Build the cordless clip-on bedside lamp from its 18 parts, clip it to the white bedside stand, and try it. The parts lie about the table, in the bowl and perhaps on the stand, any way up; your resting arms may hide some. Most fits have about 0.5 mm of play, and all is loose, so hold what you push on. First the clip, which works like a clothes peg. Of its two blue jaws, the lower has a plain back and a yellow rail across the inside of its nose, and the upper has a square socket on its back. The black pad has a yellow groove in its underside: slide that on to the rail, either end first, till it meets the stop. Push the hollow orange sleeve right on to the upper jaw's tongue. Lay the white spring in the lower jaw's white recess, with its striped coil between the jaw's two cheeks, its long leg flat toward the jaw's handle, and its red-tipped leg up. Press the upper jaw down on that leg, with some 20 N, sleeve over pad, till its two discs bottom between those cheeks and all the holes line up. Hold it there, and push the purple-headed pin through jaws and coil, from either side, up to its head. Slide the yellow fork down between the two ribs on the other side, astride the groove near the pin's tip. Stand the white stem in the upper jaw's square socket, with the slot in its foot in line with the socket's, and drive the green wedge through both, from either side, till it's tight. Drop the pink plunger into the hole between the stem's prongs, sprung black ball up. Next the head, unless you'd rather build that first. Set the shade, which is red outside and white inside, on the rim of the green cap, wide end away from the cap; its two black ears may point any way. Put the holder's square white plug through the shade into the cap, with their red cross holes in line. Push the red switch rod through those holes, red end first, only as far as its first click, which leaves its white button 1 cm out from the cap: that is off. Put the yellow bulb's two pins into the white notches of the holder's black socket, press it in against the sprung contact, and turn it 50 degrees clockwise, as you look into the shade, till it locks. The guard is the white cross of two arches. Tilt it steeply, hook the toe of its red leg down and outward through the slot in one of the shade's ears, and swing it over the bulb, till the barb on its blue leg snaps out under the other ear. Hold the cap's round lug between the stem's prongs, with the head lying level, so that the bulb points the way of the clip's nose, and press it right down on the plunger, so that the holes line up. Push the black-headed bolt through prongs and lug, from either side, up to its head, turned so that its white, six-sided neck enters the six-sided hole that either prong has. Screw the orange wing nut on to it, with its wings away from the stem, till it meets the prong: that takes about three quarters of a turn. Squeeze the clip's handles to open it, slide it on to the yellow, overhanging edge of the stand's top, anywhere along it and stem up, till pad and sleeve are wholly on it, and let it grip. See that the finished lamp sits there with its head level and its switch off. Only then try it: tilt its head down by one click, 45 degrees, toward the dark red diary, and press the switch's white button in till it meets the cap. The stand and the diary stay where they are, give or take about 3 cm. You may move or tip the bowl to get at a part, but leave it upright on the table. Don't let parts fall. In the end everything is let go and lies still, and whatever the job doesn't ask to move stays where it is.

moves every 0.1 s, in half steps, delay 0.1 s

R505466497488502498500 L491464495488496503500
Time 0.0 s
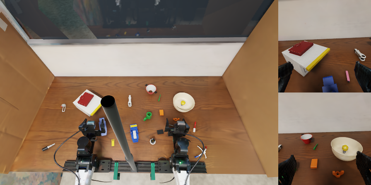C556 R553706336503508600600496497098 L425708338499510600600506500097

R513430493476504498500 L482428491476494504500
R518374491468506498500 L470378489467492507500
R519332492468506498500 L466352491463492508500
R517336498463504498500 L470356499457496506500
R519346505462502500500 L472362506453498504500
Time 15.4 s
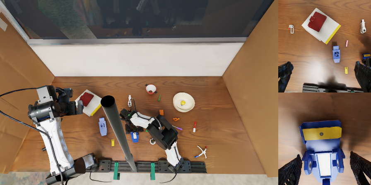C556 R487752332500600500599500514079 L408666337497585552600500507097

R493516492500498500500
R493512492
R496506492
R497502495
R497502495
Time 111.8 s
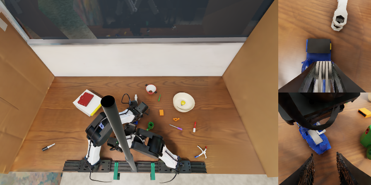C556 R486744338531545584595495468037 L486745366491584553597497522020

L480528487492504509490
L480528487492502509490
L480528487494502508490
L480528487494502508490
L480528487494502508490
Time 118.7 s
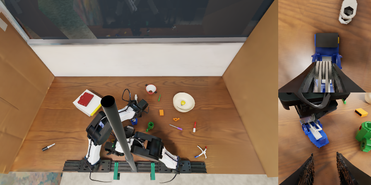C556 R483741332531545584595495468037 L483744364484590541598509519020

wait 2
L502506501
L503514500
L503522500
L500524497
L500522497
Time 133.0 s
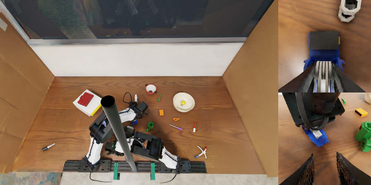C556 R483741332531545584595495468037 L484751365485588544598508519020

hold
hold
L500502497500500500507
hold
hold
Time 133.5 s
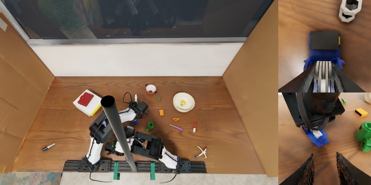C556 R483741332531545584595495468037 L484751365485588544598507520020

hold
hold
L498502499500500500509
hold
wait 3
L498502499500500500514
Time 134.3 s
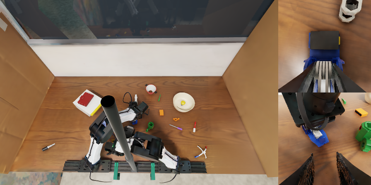C556 R483741332531545584595495468037 L484751365485588544598507520021

hold
L500502497498500499494
L500502497498500499494
L500502497497500500495
L498502496
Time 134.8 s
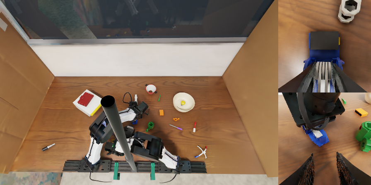C556 R483741332531545584595495468037 L484751366485588545598506520022

L498500496
hold
hold
hold
hold
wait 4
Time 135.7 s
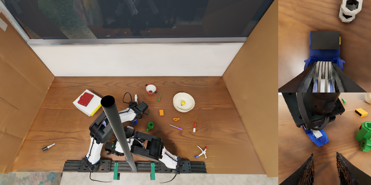C556 R483741332531545584595495468037 L484751365485588544598507520021

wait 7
L503486503504502498504
L503472505507502498505
L502468504
L502462504
L503452505505502497500
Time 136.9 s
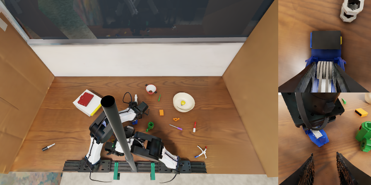C556 R483741332531545584595495468037 L483751365484588544598508520025

L505442507507502495500
L508428512509502495506
L512414517513500493506
L512412520513500493510
L509418518512500494507
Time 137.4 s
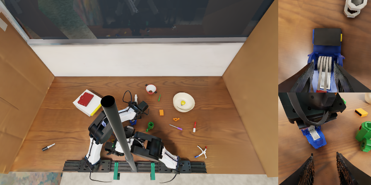C556 R483741332531545584595495468037 L482748363482590539597512519031

L508428519512500494511
L509430520515500491511
L511434522518500491510
L511436522516500493510
L509440520516500493510
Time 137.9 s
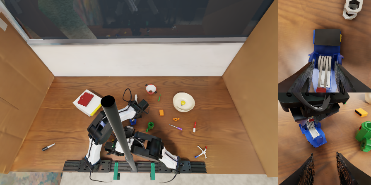C556 R483741332531545584595495468037 L482745362481591538597513519033

L510442523516500493510
L508444522516500493510
L509444520516500493510
L508450519515500494510
L503466515511500496510
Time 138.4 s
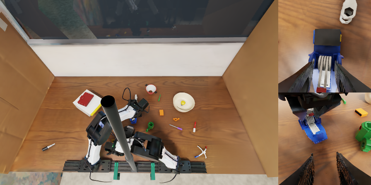C556 R483741332531545584595495468037 L483739364484590541598509519033

L498488509506500499510
L497500503503500503510
L499502502502500501510
L497504500500500500510
L498504499500500500510
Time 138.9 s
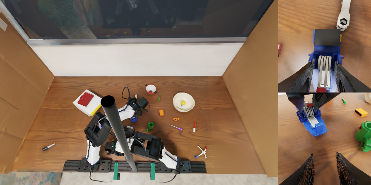C556 R483741332531545584595495468037 L483737365484588544598508519033

L500504497499500502510
L498504496499500502510
L497504497499500502510
L497504497499500502510
L497504497499500502510
L497504497499500502510
L498504496499500502510
L498504496499500502510
L497504497499500502510
L497504497497500500510
L497504497497500500510
L500504497497500500510
L497528488495500503510
L495544481493502505510
L493558477492502507510
L498556478492502507510
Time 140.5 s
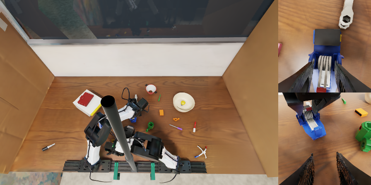C556 R483741332531545584595495468037 L482740363483589543598510519033

L501554480492502507510
L501548483495502506510
L507536495499500502510
L509524505501500498510
L511520512504498495510
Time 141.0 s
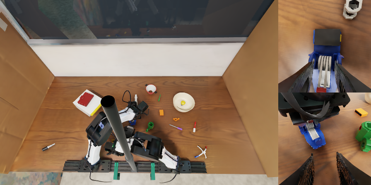C556 R483741332531545584595495468037 L482745362482589542598511518033

L510518510504498495510
L505522509503498497510
L504526508501496498510
L502526504498498499510
L499526502497498500510
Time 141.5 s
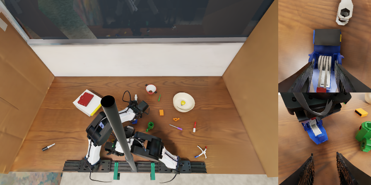C556 R483741332531545584595495468037 L484745364485588545598507518033

L500522500497498500510
L498522499496498502510
L498522499496498502510
L501518498497498500510
L503508500500498500510
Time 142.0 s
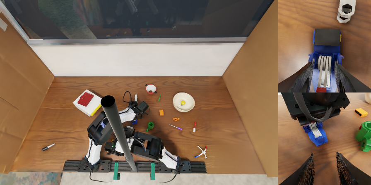C556 R483741332531545584595495468037 L484747364485588545598508518033

L503508500500498500510
L502508501500498500510
L500506503500498500510
L500506500500498500510
L501504498498500499510
L501502498498500499510
L501502498498500499510
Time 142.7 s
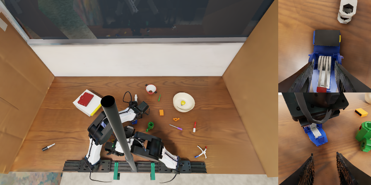C556 R483741332531545584595495468037 L484747364484588545598508519033

L501502498498500499491
L501500498498500499491
L501500498498502499494
L502490501
L502488501
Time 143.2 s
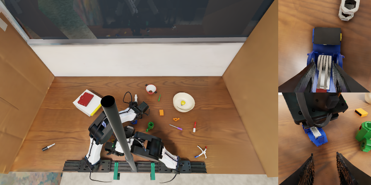C556 R483741332531545584595495468037 L484749364484589543598508520026

L500500500500500500500
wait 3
L508456509504500495500
L516414515508500493500
L510408510504500495500
L502412504505500497500
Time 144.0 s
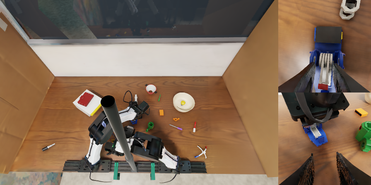C556 R483741332531545584595495468037 L484744364483589542598510519026

L500440500
L500464500
L503472505
L503472505
L503472505
L503472505
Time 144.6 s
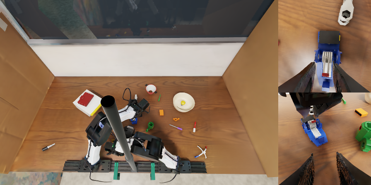C556 R483741332531545584595495468037 L483740363483589541598510519026

L502472507
L502478507
L500488503
hold
hold
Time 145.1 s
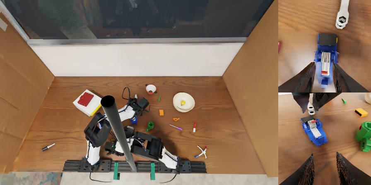C556 R483741332531545584595495468037 L484737364484589543598508520026

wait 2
L459502480495506503500
L423502459491514505500
L390482440489526504500
L382464436490534500500
L386454431490542497500
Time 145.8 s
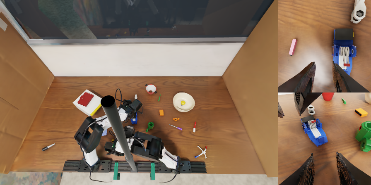C556 R483741332531545584595495468037 L468731356486589542599509513026

L393454429488548496500
L395460426484552497500
L398466423483554496500
R519478521484502487500 L408448436489556494500
R539454541468504477500 L416430448496560492500
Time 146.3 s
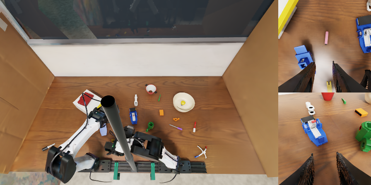C556 R484741332532546583594492468037 L442715343498591542600505493026

R557446556442500464500 L437444460499558492500
R557440566425492463500 L459454475502556491500
R559456558408478462526 L482510475493558492500
R562470550395466465526 L493554477485558493500
R561480542391454476513 L501578480489570494518
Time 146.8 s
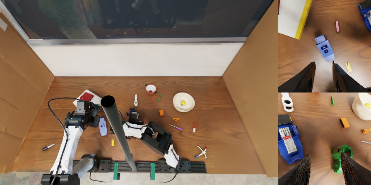C556 R502733345551566555585452479063 L427708336509591539595504469026

R557482538389446491500 L501592480494582495518
R552492531393438506500 L501586486508592493509
R549500529395432519500 L504580485518598491500
R544500525407424533500 L507574482528600491500
R540498527417420546500 L509568482537600492500
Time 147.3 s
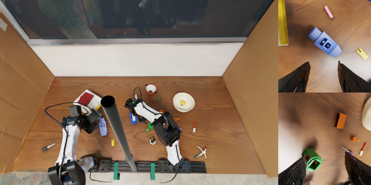C556 R519732353543589513582455535063 L422723333524591533572506431043

R537500527430414559500 L512560482547598492500
R533500532442412569500 L515554481556594494500
R534502535461408577500 L521542483556580494500
R531502538478406582500 L526532487552568496500
R534500540498404586500 L527518514542550498500
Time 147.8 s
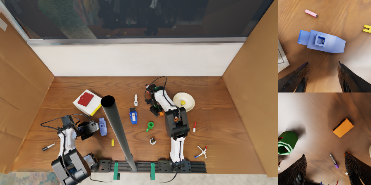C556 R535732359508599489565503576063 L419733329541581542532530410043

R538498546514406588500 L527510537537536502500
R538512533526410585500 L527508527521522496500
R538524520536416583500 L533512503506514489500
R523528513537430568500 L529514493500510487500
R509534505535442556500 L526514493500508487500
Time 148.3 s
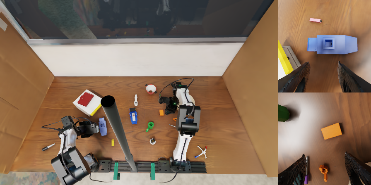C556 R550736365467594494521513597063 L419732335541577549518546413043

R475532518530458542500 L526514493498506486500
R450526527523470532500 L526514493498506486500
R451516520514482524500 L519510495500504487500
R462508506505490519500 L512504497501504493500
R472502500503494515500 L507502501
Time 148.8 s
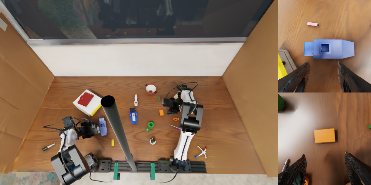C556 R549741369455589500503502600063 L422734334546575547518544412043

R477502500502496514500
R478502498501498511500
R478502498501498511500
R483504496500498510500
R488502496499498507500
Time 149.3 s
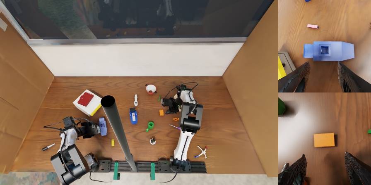C556 R547741369452587500502501600063 L422734334547574547518544412043

R494502498
hold
hold
hold
hold
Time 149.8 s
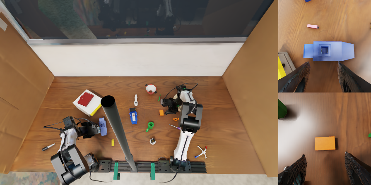C556 R546741369450586500501501600063 L422734334547574547518544412043

R493520499 L508516509
R484536500500500497500 L516528518502500501500
R484532497 L517528511
R485528496 L515526507494494495500
R490524500497506497500 L512522510494494498500
R490526500497506497500 L512524510494494498500
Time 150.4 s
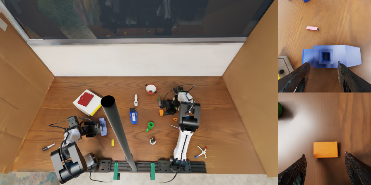C556 R542747369450587501499499600063 L426739338548573549515548413043

R490524497497506497500 L511522506494494498500
R494518498497506497500 L506516505494494498500
R496514499497506497500 L505514504494494498500
R496512502496506499500 L503514505496494499500
R494514501497504500500 L505516504496494499500
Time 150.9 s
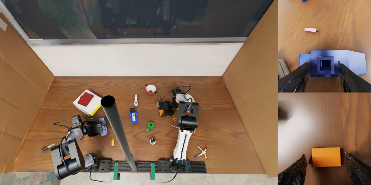C556 R540751369450587500499499600063 L428742340548573549516547413043

R492514501 L505516504494494498500
R494508501 L503512503493496499500
R496504502497506500500 L500508500494496501500
R500500503497506500500 L497502500
L496500502
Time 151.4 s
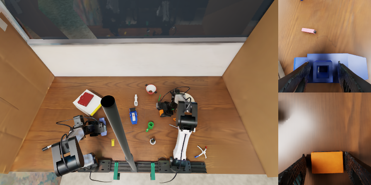C556 R539753369450587500499500600063 L429744340548574547517545412043

L496500502
L496500502
L496500502
hold
hold
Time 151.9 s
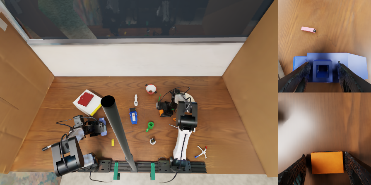C556 R539753369450587500501501600063 L429744340547574547518545412043

R500498503500500500460 L499498502500500500460
R500498503500500500460 L499498502501500498460
R502500504501500498460 L498500499500500500475
R502500504501500498460 L500500500500500500474
R503500503501500498460 L500500500500500500474
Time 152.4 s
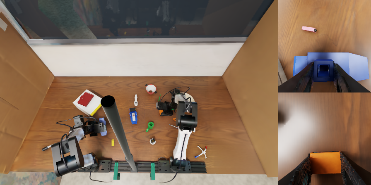C556 R539753368449586500502501600046 L429744340547574548518545412027

R502500504
R502500504
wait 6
R502450517508500499490 L493450515507500503490
R502398530514500498490 L486402527515498507490
R491380524509508505490 L489384540516496503490
R476376514506516512490 L495394545514492496490
R446398477483534527490 L511434537487478474490
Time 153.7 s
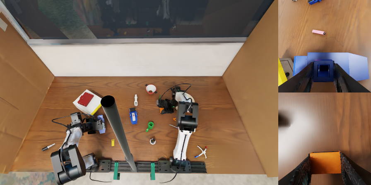C556 R539743371450587501505501600046 L428731343545574550519547414027

R417420446461550543490 L526454538469466455490
R395418436448566556490 L537452550454452440490
R383412432439576564490 L544450553442442428490
R387402443440578565490 L549444557436436426490
R393398445439576564490 L549442557430434424490
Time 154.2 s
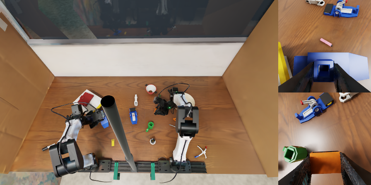C556 R522732362430571504536531588046 L433725351555571543553510416027

R406406445438568561490 L554444554424436426490
R415414442436562557490 L556444552420436428490
R427424441437556552490 L557446551417438431490
R432432441437550550490 L558448549413440433490
R440442441436546548490 L561450546409442435490
